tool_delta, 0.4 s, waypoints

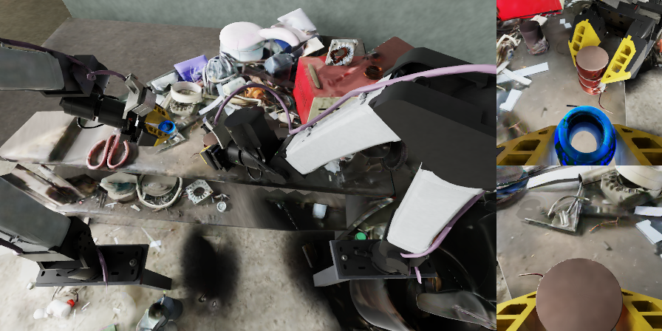R -82 485 354, -67 52 53, 62 0 78, 43. L -190 431 362, 85 52 6, 4 4 -100, 37. Camera 547, 1 85 52, 100 -1 0

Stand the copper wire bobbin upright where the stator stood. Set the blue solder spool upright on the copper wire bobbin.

R485501509499501500457 L500507507493501498463
